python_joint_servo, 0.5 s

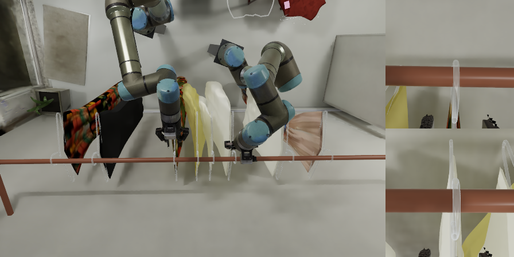R joints -129 -106 44 -48 -61 -233, -350 -355 1102, -54 -19 -82, -34 94 0, 38. L joints -55 -98 69 -123 -103 -172, -425 -84 1099, -83 -30 -47, -34 94 0, 38. Camera -7 -1 2011, -33 -14 -93, 34 -94 2
right.servo_j([-2.256, -1.852, 0.768, -0.829, -1.057, -4.072])
right.gripper.move(0.038)
left.servo_j([-0.960, -1.702, 1.208, -2.152, -1.795, -3.009])
left.gripper.move(0.038)

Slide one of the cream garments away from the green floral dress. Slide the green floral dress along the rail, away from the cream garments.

right.servo_j([-2.211, -1.894, 0.900, -0.959, -1.055, -4.015])
left.servo_j([-0.973, -1.680, 1.229, -2.197, -1.783, -3.015])
